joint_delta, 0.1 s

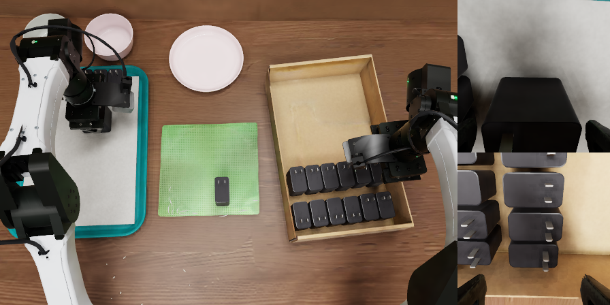R joints -9 110 91 -72 -1 -107, 355 -311 133, -1 0 -100, 99 13 -1, 67. L joints 6 143 129 -77 -1 93, 479 301 62, -2 1 -100, -100 -6 2, 77. Camera 149 2 877, 28 0 -96, 1 -100 1

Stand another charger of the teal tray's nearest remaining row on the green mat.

R500500500500500500499 L500490477511504500499
